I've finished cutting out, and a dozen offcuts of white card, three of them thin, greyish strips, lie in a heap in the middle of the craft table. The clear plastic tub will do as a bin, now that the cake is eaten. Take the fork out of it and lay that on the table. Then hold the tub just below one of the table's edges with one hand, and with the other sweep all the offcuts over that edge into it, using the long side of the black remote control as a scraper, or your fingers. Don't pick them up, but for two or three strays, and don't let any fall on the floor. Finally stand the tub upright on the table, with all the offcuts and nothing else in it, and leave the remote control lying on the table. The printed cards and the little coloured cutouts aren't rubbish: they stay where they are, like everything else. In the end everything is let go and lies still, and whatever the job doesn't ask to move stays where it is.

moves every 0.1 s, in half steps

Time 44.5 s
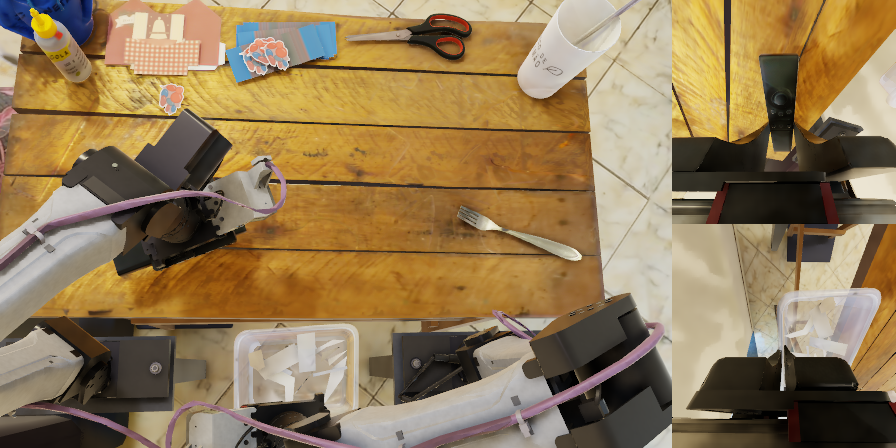C576 R506704233474596514497485599002 L467697288515599507536501407037

R487442565501502510498 L443520510495490501490
R489454570499498509498 L443520510495490501490
R489468573499494509498 L444522508493492500490
R494476580500494507498 L444522511493490500490
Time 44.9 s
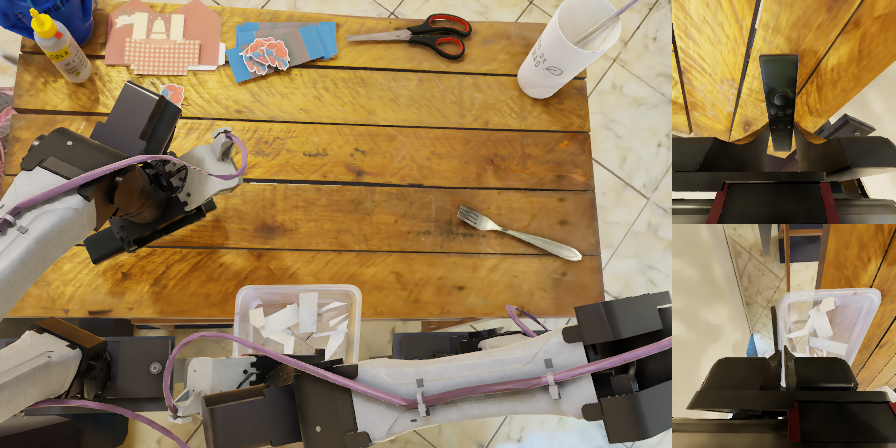C576 R505699246473595515503485599002 L457698293514599509546502411037

R499482553500492504498 L465522500493496500490
R503488553501490503498 L469524500493498500490
R502490559500492504498 L466524506493496500490
R503488576500494504498 L457524514493492500490
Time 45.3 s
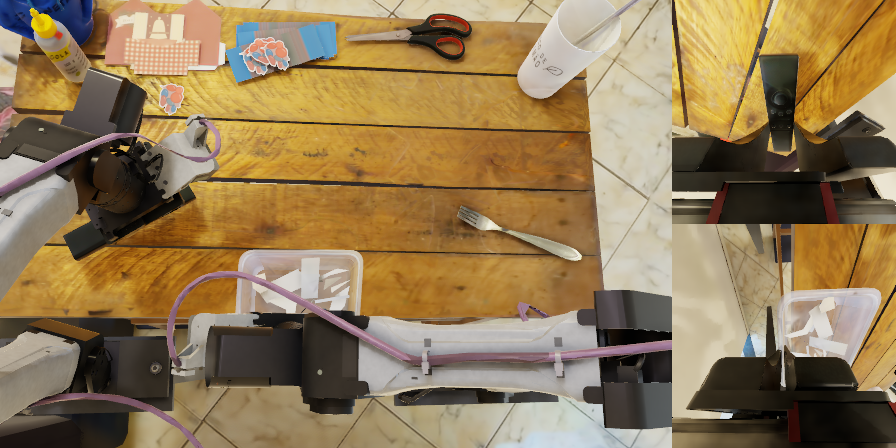C576 R506698259474595516504485599002 L449699296513599508552500415037

R502486552501492505498 L473520510496496500490
R500486551501490505498 L486522508498498499490
R499488560500490504498 L492526509
R501488580500494504498 L490534506497498498490
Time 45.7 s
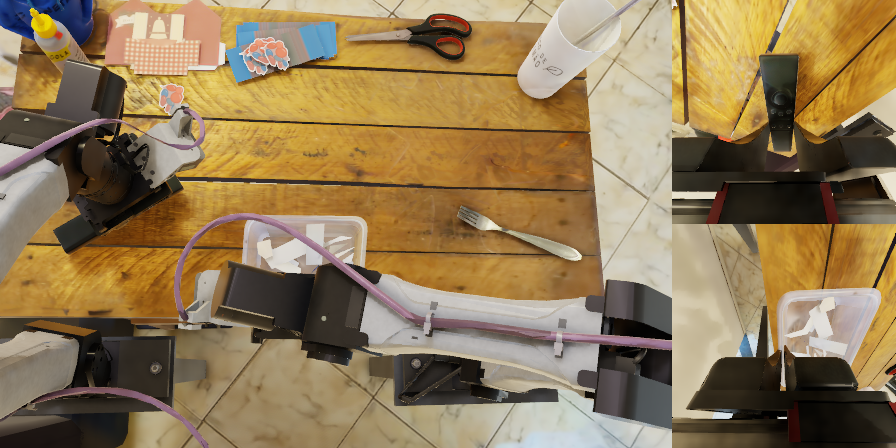C576 R507698271474595516505485599002 L446701299512599510555501416037

R496488554502492504498 L493532496
R490492548501490503498 L498534487494500499490
R487492548500490504498 L501536482494502499490
R487490557501494505498 L501540479492502498490
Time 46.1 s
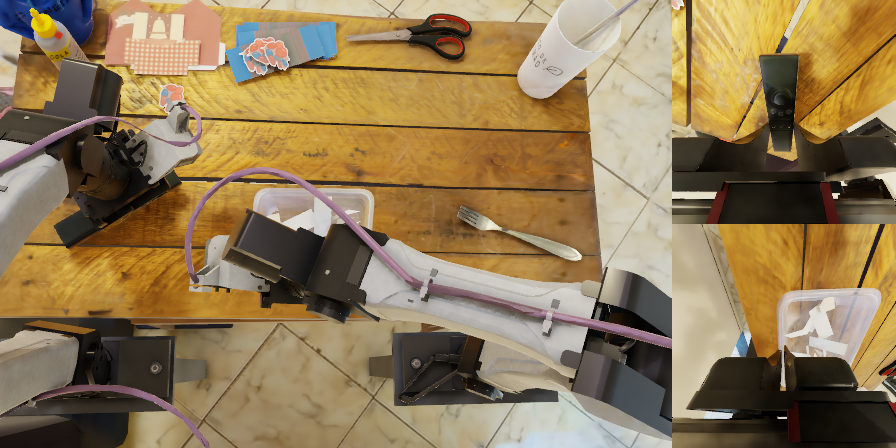C576 R510700280476596515504485599002 L445703301513599511555502417037

R481484552502492508498 L500538477492502498490
R477492535502492508498 L502534478492502498490
R476500521502494508498 L502530478492502498490
R479504511501494505498 L502528480491500499490
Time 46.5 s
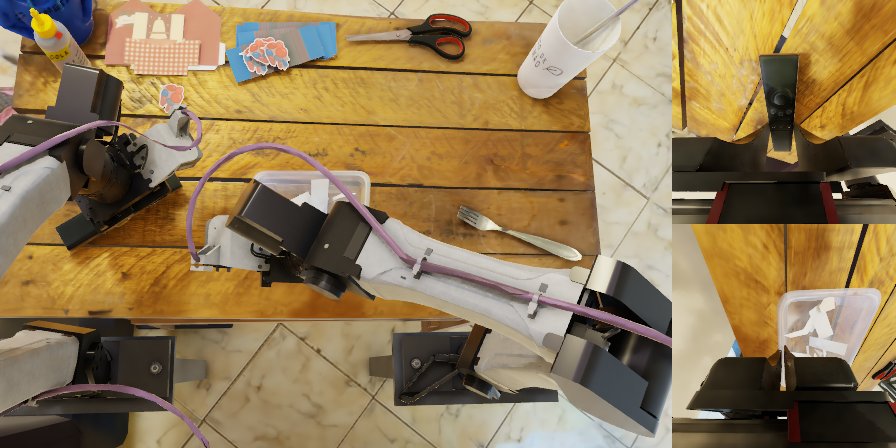C576 R509701285474595516503484599002 L445705300513599511555502416037

R487506506 L502528480491500499490
R492508505 L502528480492500498490
R495512501 L501528479492500498490
R498516499 L502530478492500498490
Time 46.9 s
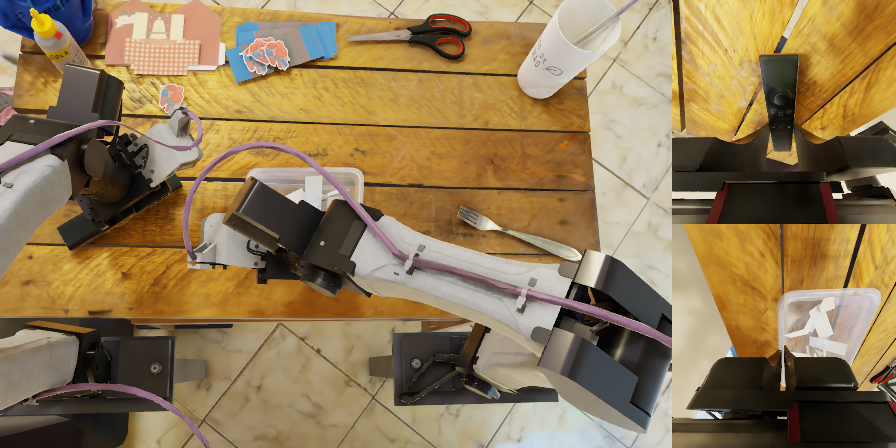C576 R507703287473595517502483599002 L445706301513599511555502417037

R500516496 L502530478491500499490
R500510496 L502526478491500499490
R499504497 L502524478492500498490
L502522478494500499490
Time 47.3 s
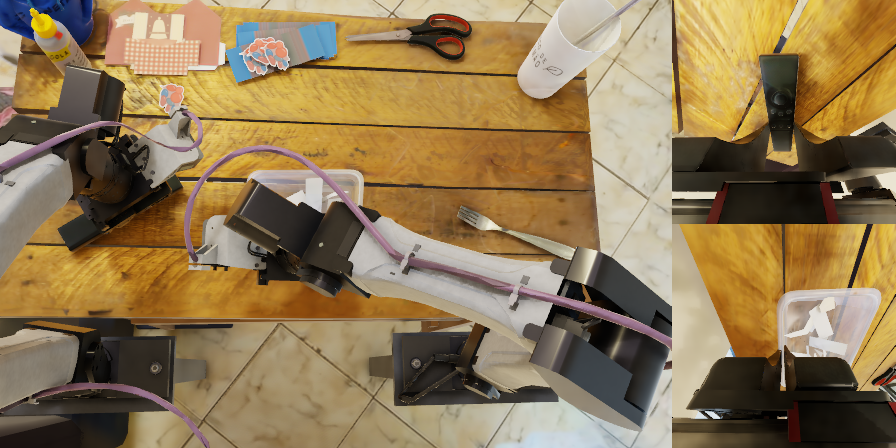C576 R507705286473595516502484599002 L445707300513599510555501417037

L502522478494500499490
L502522480494500499490
L502516485494500499490
L503510490
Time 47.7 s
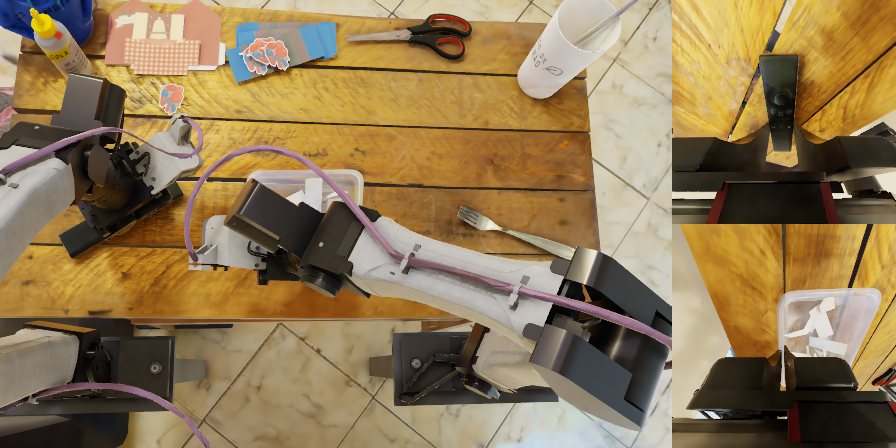C576 R507705286473595516502484599002 L445709298513599508555499417037

L503504495
L502502497
hold
hold
R501500498500500500533 L500502500500500500528
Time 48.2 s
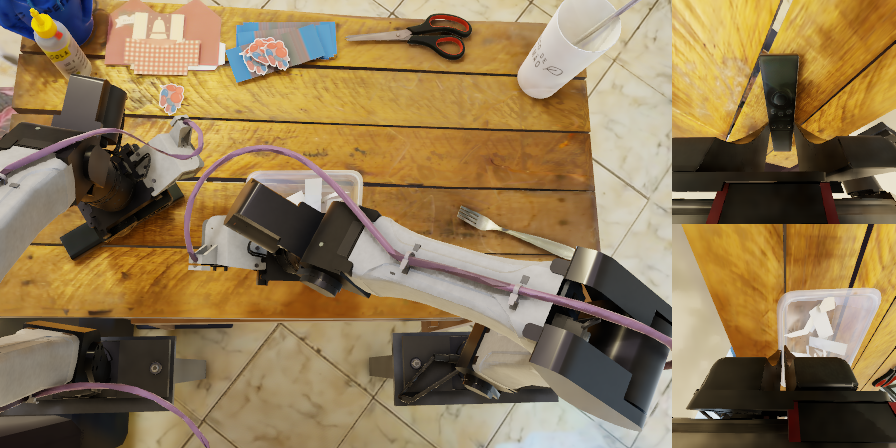C576 R507705286472595516502484599006 L445710298514599507555499416038

R501500498500500500533 L500500500500500500528
R500500500500500500523 L500500500500500500525
hold
hold
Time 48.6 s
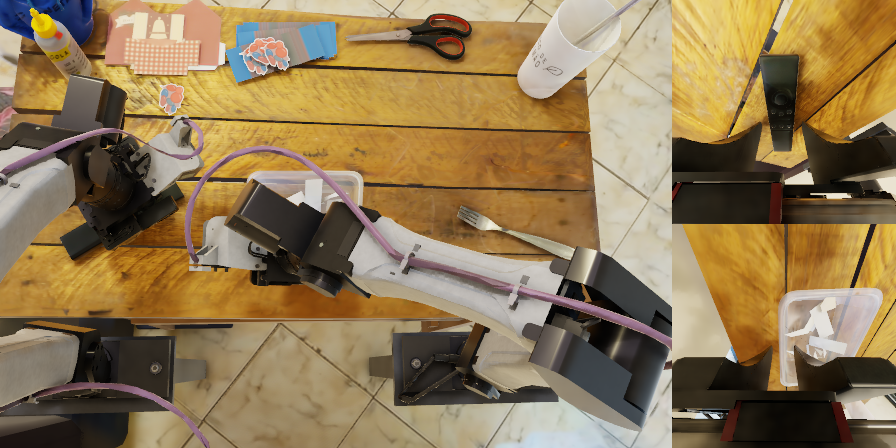C576 R507705286473595515502485599034 L445710298514599508555499416064

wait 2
R499474497 L500476500
R500448493 L501450498
R492408490 L501412505
R473370495506500513500 L504378528513500498500
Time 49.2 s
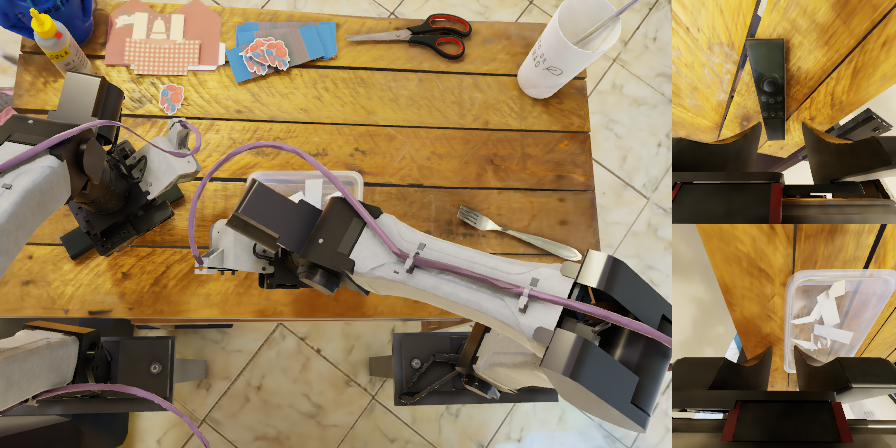C576 R511700284480597512500488599034 L445703294513599501555494417064

R467366497509502517500 L505378535517500499500
R473382495509502517500 L505394531515500498500
R481424496506504513500 L503432523513500498500
R484454500507504511500 L503460518510500499500
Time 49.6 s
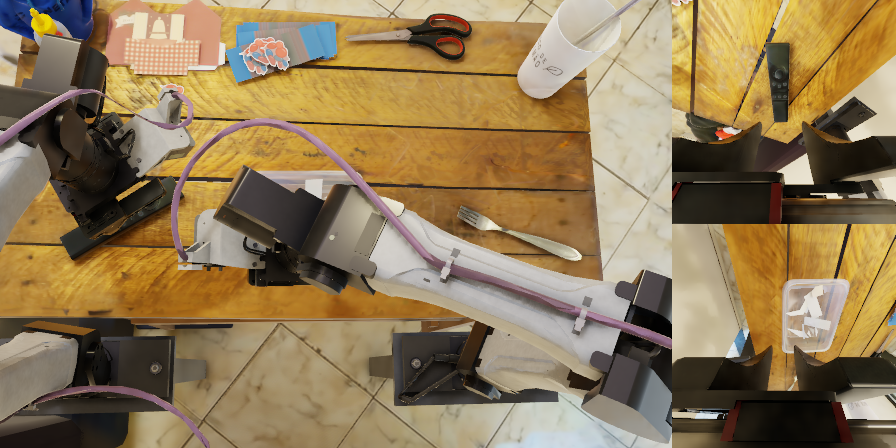C576 R508686283475596513500487599034 L445690297513599505555497417064

R488468500507502509500 L502476513507500500500
R490472501505502508500 L501478510507500500500
R490472501505502508500 L502478513507500500500
R492472502505502508500 L502478513507500500500
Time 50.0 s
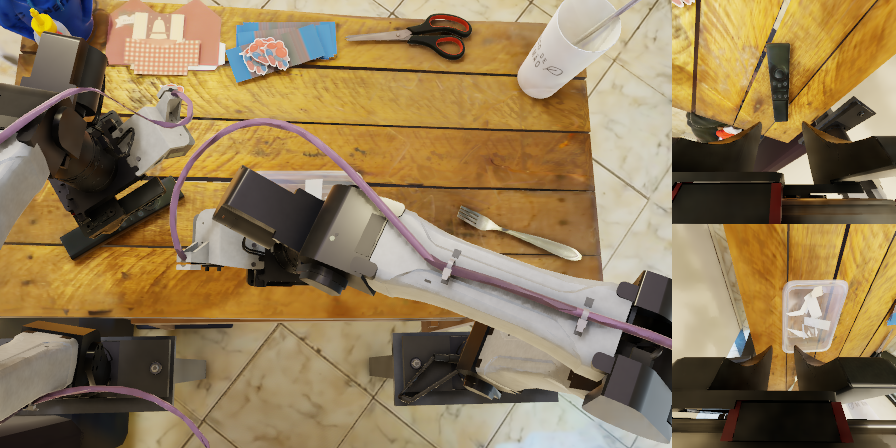C576 R508685283475596513501487599034 L445689298513599505555497417064

R492474502505502508500 L501482510507500500500
R495482501504502505500 L500488504
R497492501 L499494502
L499496502
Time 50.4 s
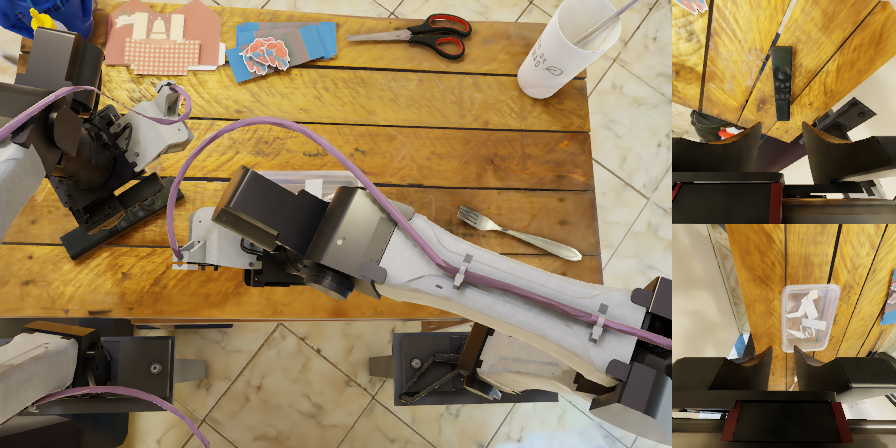C576 R507683283472595515502485599034 L445687299514599508555499416064

hold
hold
hold
hold
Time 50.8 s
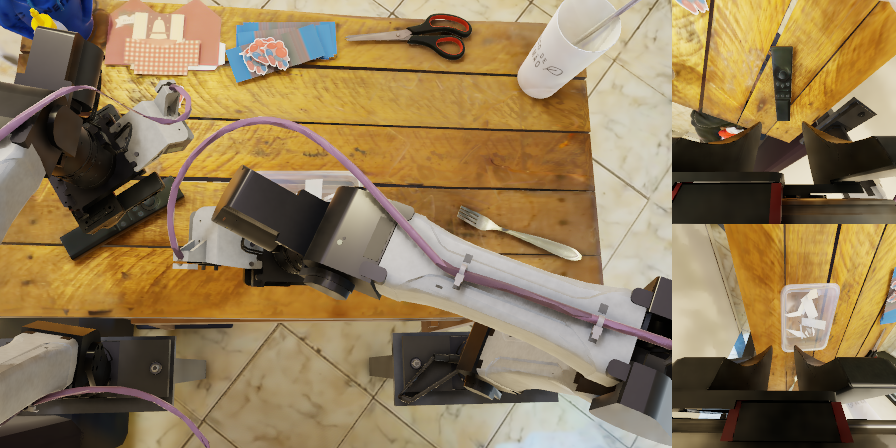C576 R507683283472595515502485599034 L445687299514599508555499416064

hold
hold
hold
hold
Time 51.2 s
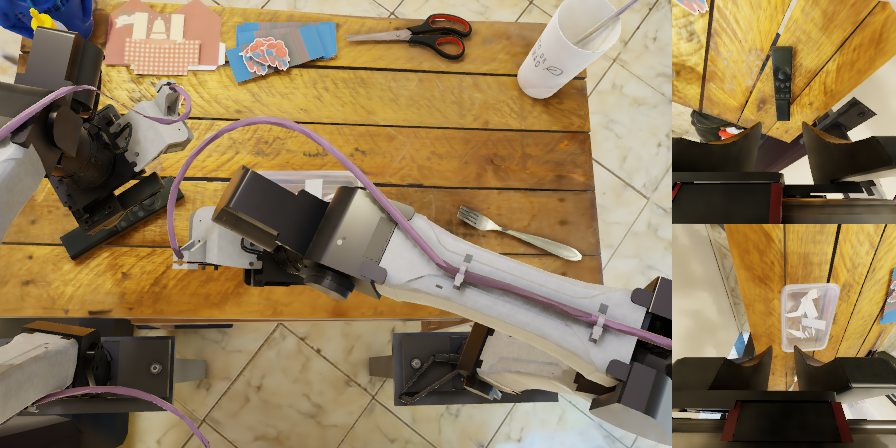C576 R507683283472595515502485599034 L445687299514599508555499416064

hold
hold
hold
hold
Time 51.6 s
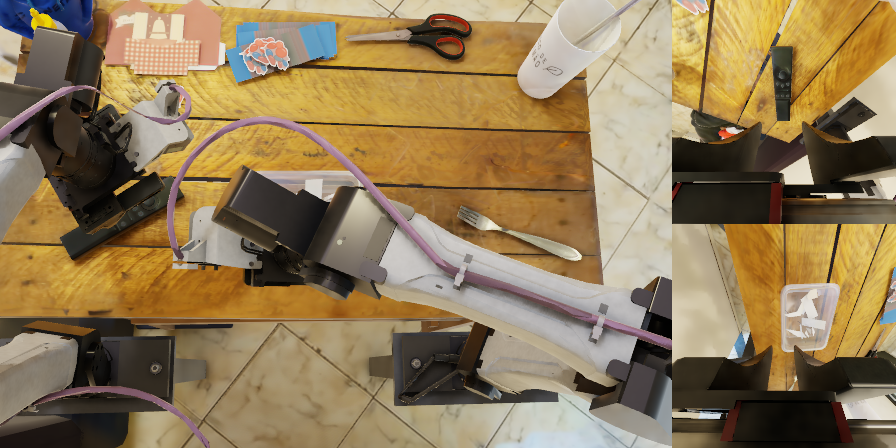C576 R507683283472595515502485599034 L445687299514599508555499416064

done
